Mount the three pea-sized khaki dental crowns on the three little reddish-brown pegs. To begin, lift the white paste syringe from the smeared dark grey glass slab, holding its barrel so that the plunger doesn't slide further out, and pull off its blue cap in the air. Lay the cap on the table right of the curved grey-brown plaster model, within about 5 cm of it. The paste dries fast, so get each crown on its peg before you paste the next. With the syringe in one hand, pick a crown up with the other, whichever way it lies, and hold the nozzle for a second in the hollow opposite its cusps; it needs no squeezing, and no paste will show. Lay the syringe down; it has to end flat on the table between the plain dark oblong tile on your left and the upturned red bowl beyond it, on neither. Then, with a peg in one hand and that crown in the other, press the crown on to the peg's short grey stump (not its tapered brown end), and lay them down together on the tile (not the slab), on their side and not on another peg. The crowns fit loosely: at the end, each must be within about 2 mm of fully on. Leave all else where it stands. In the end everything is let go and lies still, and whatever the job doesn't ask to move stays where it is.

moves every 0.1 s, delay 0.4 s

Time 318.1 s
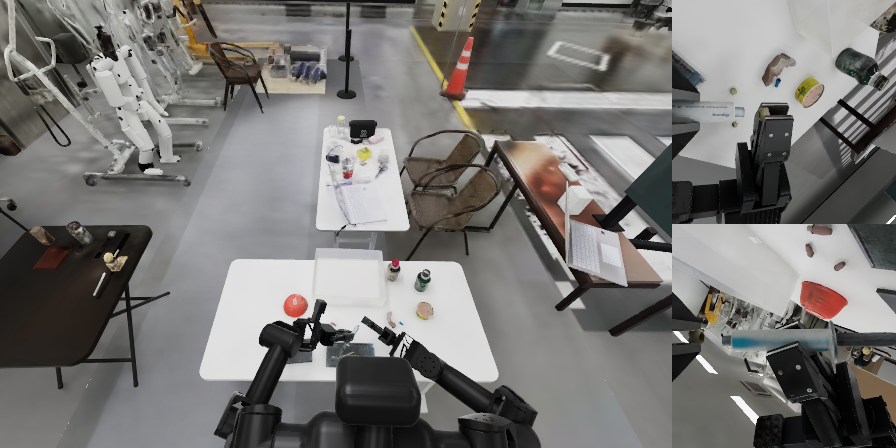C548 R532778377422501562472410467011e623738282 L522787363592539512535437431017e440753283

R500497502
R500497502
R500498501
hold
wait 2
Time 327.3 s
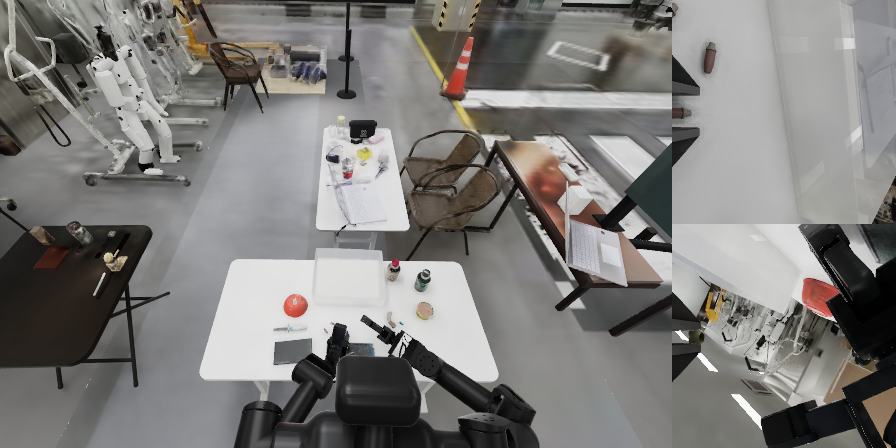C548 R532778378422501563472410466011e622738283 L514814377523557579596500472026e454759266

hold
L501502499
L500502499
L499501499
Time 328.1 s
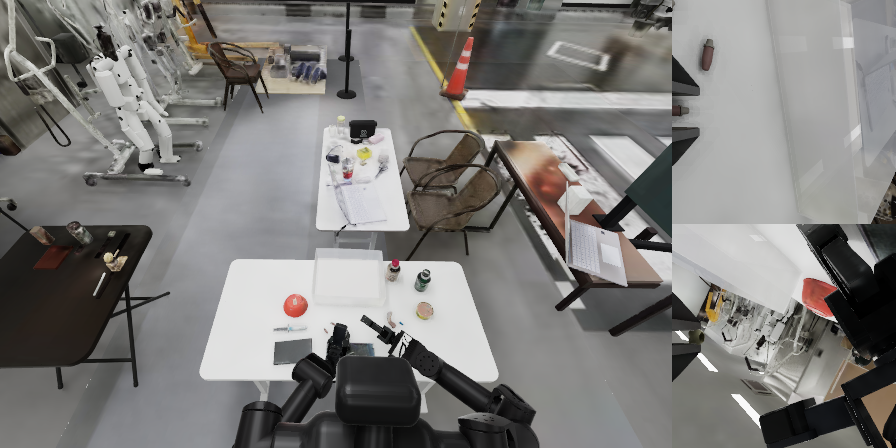C548 R532778378422501563472410466011e622738283 L514814378523557579596500472026e452758268

L500496500
L501498501e491498507
L501499501500500499493e489498509
L501498503501501500493
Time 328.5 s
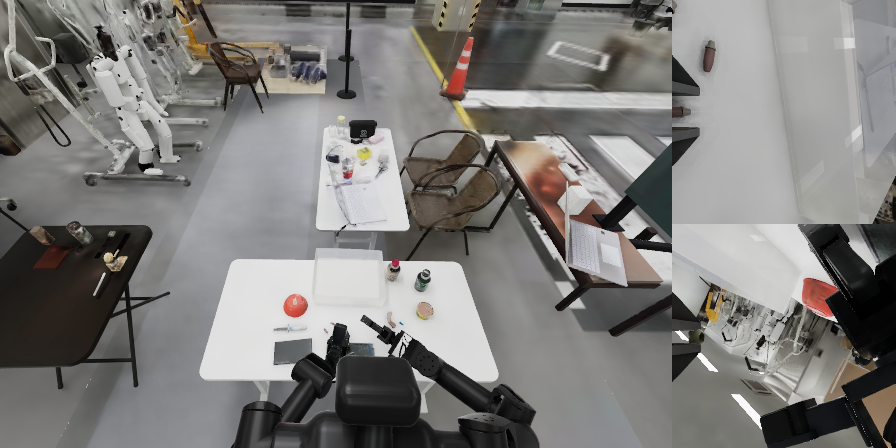C548 R532778378422501563472410466011e622738283 L514814377522558579596501472026e451758269

L501498502501500500477
L501498501500500500480
L501499501500500500491
L501499501500500500493
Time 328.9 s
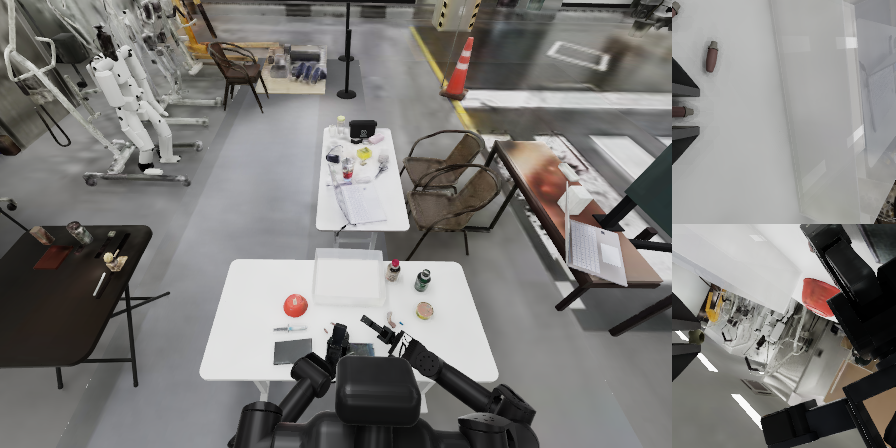C548 R532778378422501563472410466011e622738283 L514814377523558578596500472020e449758270

L501499501500500500492
L501499500500500500492
hold
hold
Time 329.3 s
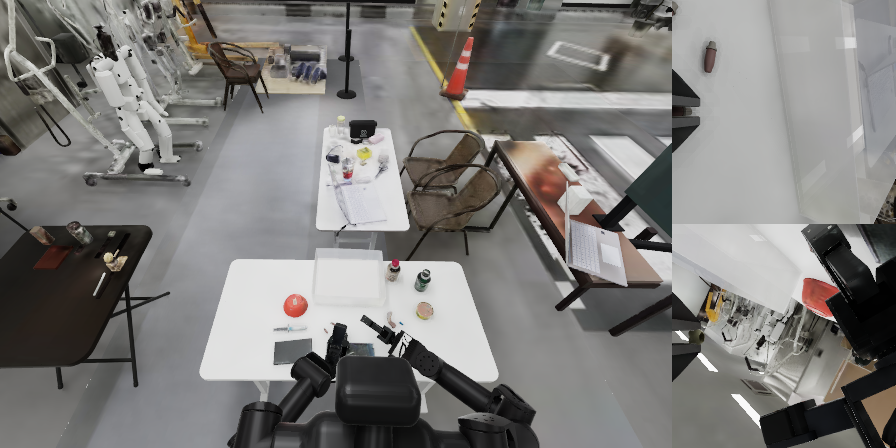C548 R532778378422501563472410466011e622738283 L514814377522558578596500472009e448758270

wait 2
L500490500
L500481500
L501469498501505490492
L503462495500510480492
L501468493500513475492e466490492
L503475492501515472492e471491493
L501482490500515473492
L500484491499514473492
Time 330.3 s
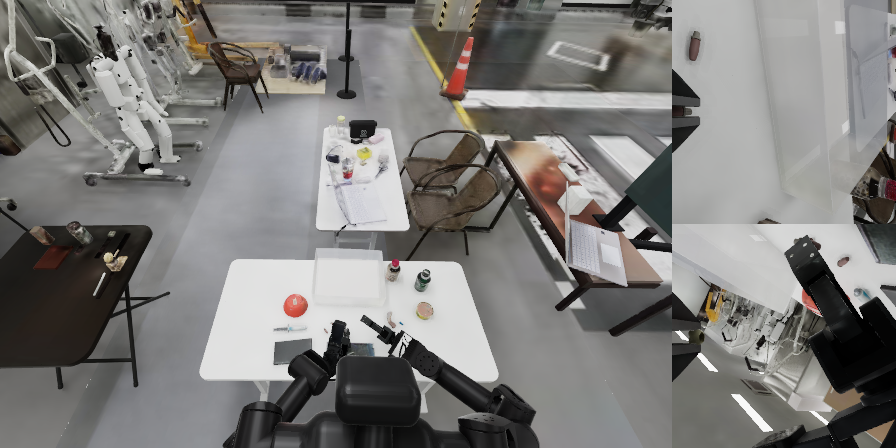C548 R532778378422501563472410466011e622738283 L517803375538554575592485464009e443756269

L501483492499514472492
L501484492499515472492
L502483496500514474492
L504481500500512475492
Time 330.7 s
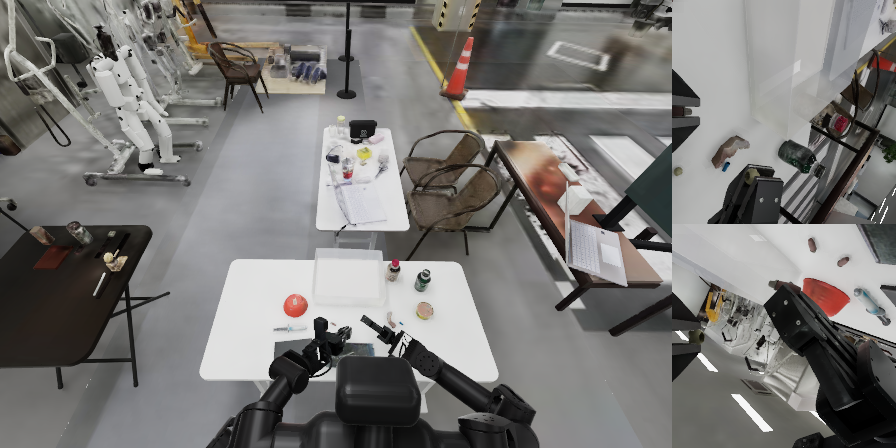C548 R532778378422501563472410466011e622738283 L521792370574530560566449445009e435754268

L507485508500507485492
L509490515500502496492
L507492510
L502497504
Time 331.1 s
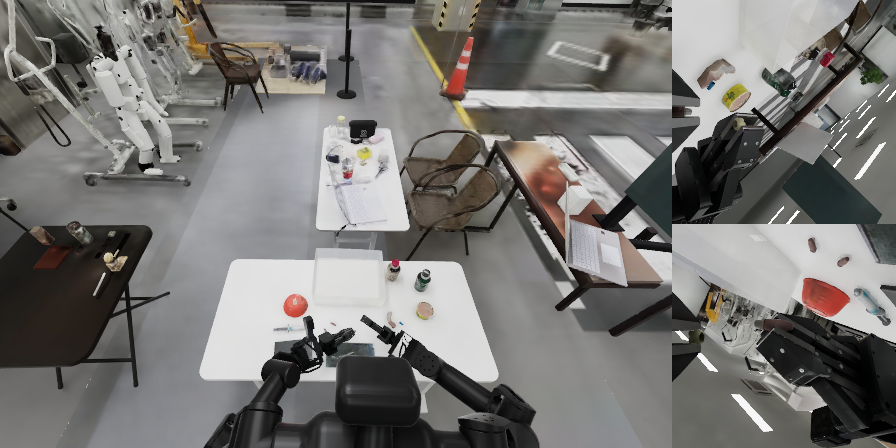C548 R532778378422501563472410466011e622738283 L523785367590501543531429437009e435754271

hold
hold
hold
hold
